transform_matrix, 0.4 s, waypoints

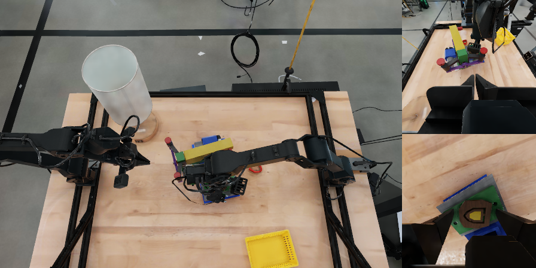R -35 -34 69, 1 -1 -100, 30 95 -1, 79. L -3 198 216, -1 -76 -65, -100 3 -1, 0. Camera -271 15 1049, 40 1 -92, 1 -100 -1
right matrix: -0.954 0.299 0.015 -0.035 0.299 0.954 -0.011 -0.034 -0.018 -0.006 -1.000 0.069; gripper: 0.079
left matrix: -0.027 -1.000 -0.011 -0.003 -0.651 0.026 -0.759 0.198 0.759 -0.013 -0.651 0.216; gripper: 0.000

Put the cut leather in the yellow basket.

right matrix: -0.953 0.303 0.012 -0.035 0.303 0.953 -0.006 -0.033 -0.013 -0.002 -1.000 0.066
left matrix: -0.034 -0.999 -0.015 -0.003 -0.660 0.034 -0.750 0.198 0.750 -0.016 -0.661 0.216
